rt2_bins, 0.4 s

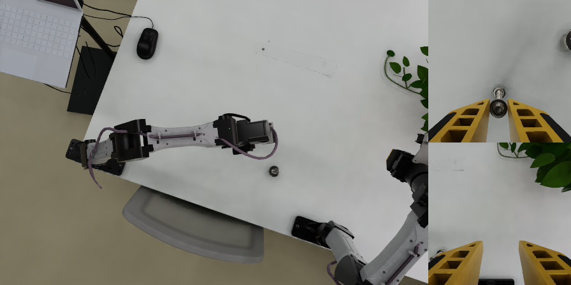R 271 -444 313, 49 0 -87, 0 -100 1, 37. L 219 -62 69, 14 -30 -94, -90 -43 1, 18. Camera 72 8 1246, 8 3 -100, 32 -95 0

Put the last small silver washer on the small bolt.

0 128 128 128 128 128 128 154 128 128 128 128 128 128 255
